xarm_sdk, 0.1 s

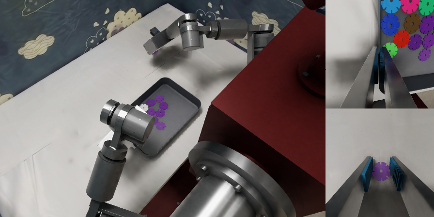R 544 -223 16, 58 -5 -82, -9 -100 0, 28. L 292 127 30, 9 -17 -98, 1 -99 17, 2. Camera 18 290 761, 35 -38 -86, -74 -68 0
right.set_servo_cartesian([543.7, -222.8, 16.4, -179.7, -35.3, -5.6])
right.set_gripper_position(325)
left.set_servo_cartesian([292.4, 126.8, 30.0, 170.2, -5.1, 1.2])
left.set_gripper_position(27)

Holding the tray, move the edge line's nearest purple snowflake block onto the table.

right.set_servo_cartesian([543.8, -223.0, 13.5, -180.0, -35.7, -5.7])
right.set_gripper_position(282)
left.set_servo_cartesian([292.5, 126.8, 30.0, 170.3, -5.1, 1.2])
left.set_gripper_position(0)
